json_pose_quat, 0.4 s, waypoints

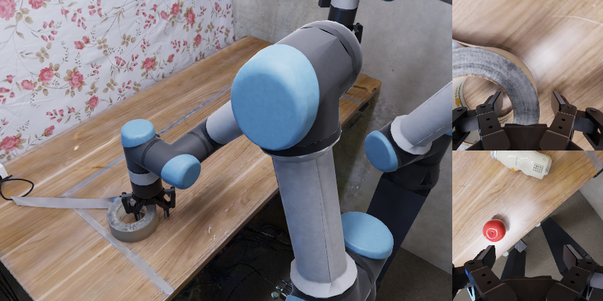R 337 -254 297, 0 1 -100, -68 -74 -1, 85. L 492 392 24, 0 1 -100, -66 -75 0, 62. Camera -64 775 824, 47 -59 -66, -78 -63 1
{"right": {"position": [0.337, -0.254, 0.297], "rotation": [0.007, -0.931, 0.364, 0.002], "gripper": 0.085}, "left": {"position": [0.492, 0.392, 0.024], "rotation": [0.003, -0.937, 0.350, 0.000], "gripper": 0.062}}

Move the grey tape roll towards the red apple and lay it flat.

{"left": {"rotation": [-0.001, -0.937, 0.350, 0.003], "gripper": 0.022}}
